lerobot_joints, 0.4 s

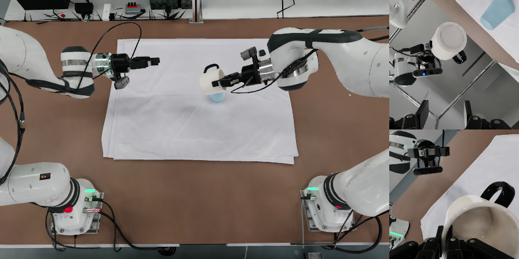R joints 36 1 2 -137 101 137 -87, 397 -63 249, 6 89 -46, 69 -36 -62, 8. L joints 6 17 -18 -132 -99 101 -73, 490 171 270, 5 -100 1, 75 3 -66, 50. Camera -110 17 1029, 37 1 -93, -1 -100 -1
{"right_j1.pos": 35.8, "right_j2.pos": 0.7, "right_j3.pos": 1.8, "right_j4.pos": -137.4, "right_j5.pos": 101.5, "right_j6.pos": 136.8, "right_j7.pos": -87.5, "right_grip.pos": 9, "left_j1.pos": 6.1, "left_j2.pos": 17.2, "left_j3.pos": -18.4, "left_j4.pos": -132.0, "left_j5.pos": -98.7, "left_j6.pos": 100.9, "left_j7.pos": -73.4, "left_grip.pos": 56}

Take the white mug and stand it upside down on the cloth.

{"right_j1.pos": 35.8, "right_j2.pos": 9.6, "right_j3.pos": 2.2, "right_j4.pos": -131.2, "right_j5.pos": 118.3, "right_j6.pos": 121.8, "right_j7.pos": -104.4, "right_grip.pos": 0, "left_j1.pos": 5.8, "left_j2.pos": 19.0, "left_j3.pos": -18.8, "left_j4.pos": -128.0, "left_j5.pos": -96.4, "left_j6.pos": 101.5, "left_j7.pos": -94.6, "left_grip.pos": 56}
